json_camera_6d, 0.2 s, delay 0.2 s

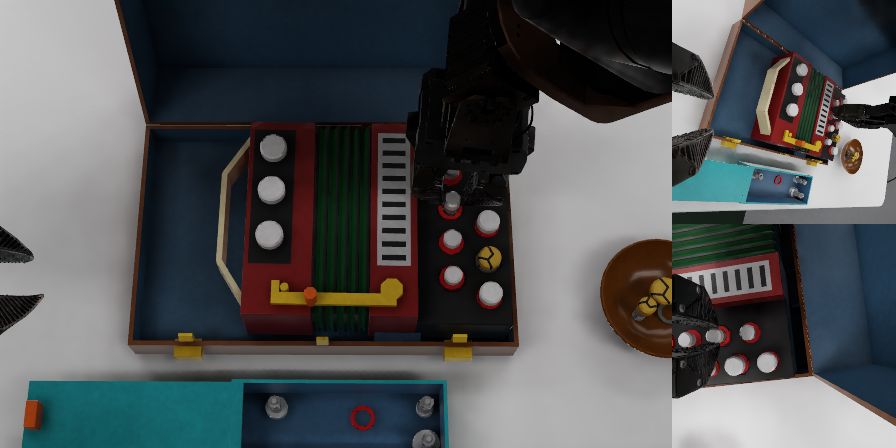R 99 -22 844, 1 36 93, 99 11 -6, 14. L -233 41 743, 71 4 70, 29 89 -35, 29. Camera 861, -1 -36 -93
{"right": {"position": [0.099, -0.022, 0.844], "rotation": [0.125, -0.928, 0.352, 0.992, 0.112, -0.056], "gripper": 0.014}, "left": {"position": [-0.233, 0.041, 0.743], "rotation": [0.640, -0.456, -0.619, 0.294, 0.889, -0.351], "gripper": 0.029}}

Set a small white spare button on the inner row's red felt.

{"right": {"position": [0.100, -0.020, 0.847], "rotation": [0.123, -0.928, 0.351, 0.992, 0.110, -0.055], "gripper": 0.000}, "left": {"position": [-0.233, 0.041, 0.743], "rotation": [0.641, -0.455, -0.619, 0.294, 0.890, -0.350], "gripper": 0.030}}
